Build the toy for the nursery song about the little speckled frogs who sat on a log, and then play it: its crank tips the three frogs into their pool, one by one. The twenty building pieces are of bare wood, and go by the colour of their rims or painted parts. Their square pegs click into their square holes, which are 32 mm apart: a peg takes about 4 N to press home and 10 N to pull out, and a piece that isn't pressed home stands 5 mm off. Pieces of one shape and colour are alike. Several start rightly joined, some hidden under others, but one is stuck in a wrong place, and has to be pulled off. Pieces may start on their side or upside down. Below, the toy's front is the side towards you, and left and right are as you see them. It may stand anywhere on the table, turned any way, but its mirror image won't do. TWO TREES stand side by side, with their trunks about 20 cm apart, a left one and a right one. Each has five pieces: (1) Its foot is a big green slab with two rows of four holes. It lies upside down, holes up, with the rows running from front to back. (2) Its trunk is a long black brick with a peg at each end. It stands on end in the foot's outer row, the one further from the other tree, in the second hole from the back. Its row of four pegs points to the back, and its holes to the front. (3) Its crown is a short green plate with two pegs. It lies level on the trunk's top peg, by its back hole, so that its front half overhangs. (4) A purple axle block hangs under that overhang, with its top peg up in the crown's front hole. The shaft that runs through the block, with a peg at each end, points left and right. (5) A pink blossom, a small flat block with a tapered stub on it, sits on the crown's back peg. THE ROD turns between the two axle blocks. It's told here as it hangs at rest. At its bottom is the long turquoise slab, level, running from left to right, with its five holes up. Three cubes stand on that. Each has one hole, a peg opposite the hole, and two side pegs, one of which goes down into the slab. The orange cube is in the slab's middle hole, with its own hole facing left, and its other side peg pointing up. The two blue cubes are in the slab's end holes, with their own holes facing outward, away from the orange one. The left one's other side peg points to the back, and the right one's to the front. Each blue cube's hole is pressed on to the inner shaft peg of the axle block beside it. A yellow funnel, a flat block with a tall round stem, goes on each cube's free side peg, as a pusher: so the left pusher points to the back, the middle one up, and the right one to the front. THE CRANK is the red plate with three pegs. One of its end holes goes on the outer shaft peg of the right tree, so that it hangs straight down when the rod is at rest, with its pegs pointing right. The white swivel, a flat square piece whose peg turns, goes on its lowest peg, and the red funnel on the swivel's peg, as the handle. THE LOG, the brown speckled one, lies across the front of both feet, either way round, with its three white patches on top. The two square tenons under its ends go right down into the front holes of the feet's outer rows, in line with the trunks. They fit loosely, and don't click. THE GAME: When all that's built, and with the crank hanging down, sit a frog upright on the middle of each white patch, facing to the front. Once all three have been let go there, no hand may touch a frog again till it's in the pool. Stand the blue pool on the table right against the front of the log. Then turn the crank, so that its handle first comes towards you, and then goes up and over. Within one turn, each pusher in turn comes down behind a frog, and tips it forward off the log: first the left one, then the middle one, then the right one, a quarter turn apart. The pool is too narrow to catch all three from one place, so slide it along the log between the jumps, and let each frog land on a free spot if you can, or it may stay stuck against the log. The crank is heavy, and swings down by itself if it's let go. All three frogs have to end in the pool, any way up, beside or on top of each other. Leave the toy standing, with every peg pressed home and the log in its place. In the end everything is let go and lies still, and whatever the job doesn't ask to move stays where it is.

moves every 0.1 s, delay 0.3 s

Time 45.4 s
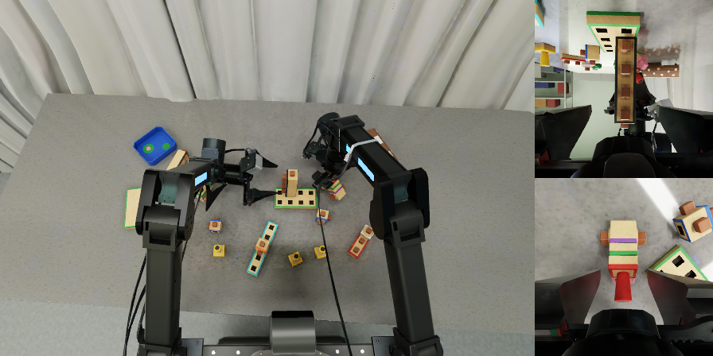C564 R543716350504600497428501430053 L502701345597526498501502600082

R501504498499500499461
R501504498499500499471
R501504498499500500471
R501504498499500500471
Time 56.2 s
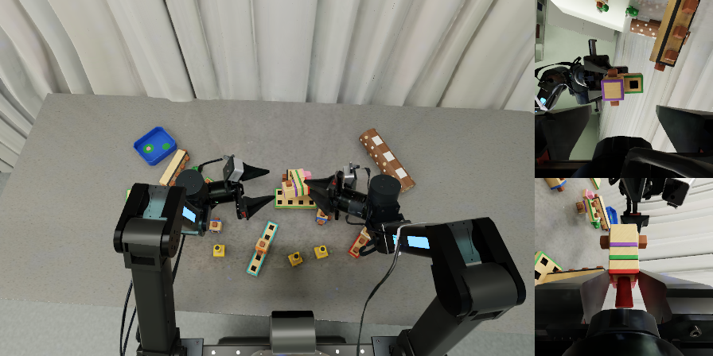C564 R518679331415523547490405530031 L499678331599501516484527595082

R500496502 L500501503
R500497501 L500501503
R500497501 L500501503
R500497501 L499500503
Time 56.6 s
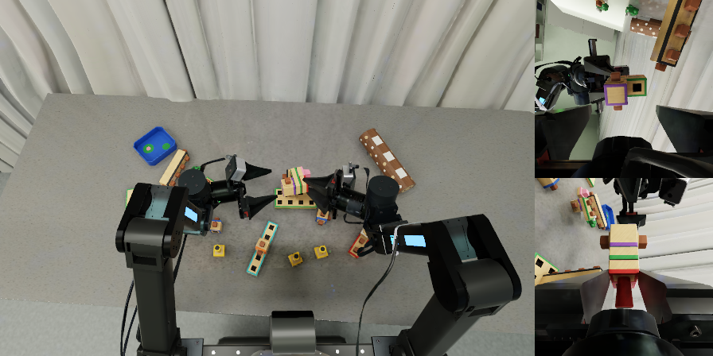C564 R518679331415522549493405530031 L500678331599501516484527595082

R500497501 L499500503
R500497501 L499500503
R500498500 L500500503
L500500503
L500500502
L500500502
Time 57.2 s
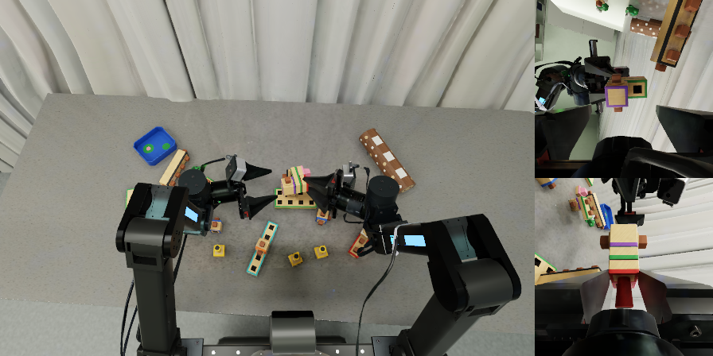C564 R518678332416521549493405529031 L500678331599501517484527595082

hold
L500500502
hold
hold
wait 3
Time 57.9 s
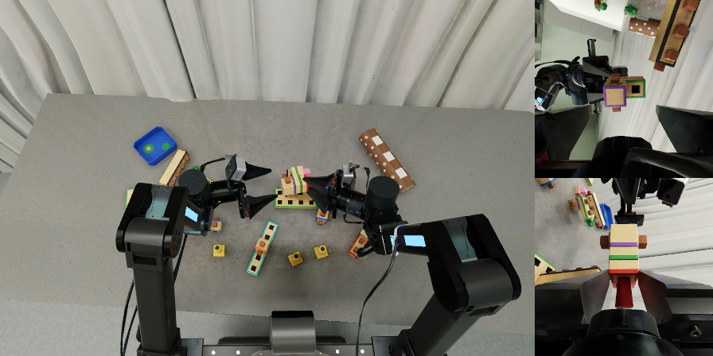C564 R518678332416521549493404529031 L500678332598501518483527595082

hold
L504502501
L508503502
L513503503499499499500
L516503504
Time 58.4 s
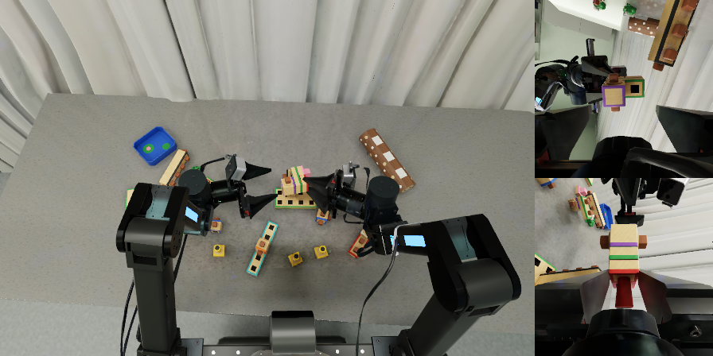C564 R518678332416521549493404529031 L500678332598501518482527595082

L518503504
L517502504
L511502503
L509501503
